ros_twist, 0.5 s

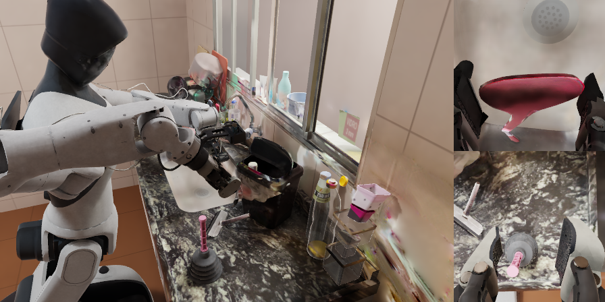R 369 -400 457, 67 0 -75, 0 -100 0, 51. L 467 188 133, 2 1 -100, -97 -22 -2, 85. Camera 146 -1028 932, 28 82 -50, 95 -32 0

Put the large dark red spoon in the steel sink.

right_twist: {linear: {x: 0.000, y: 0.000, z: 0.000}, angular: {x: 0.00, y: 0.00, z: 0.00}}
right_gripper: {position: 0.052}
left_twist: {linear: {x: 0.013, y: -0.042, z: -0.187}, angular: {x: 0.30, y: 0.05, z: -0.20}}
left_gripper: {position: 0.045}
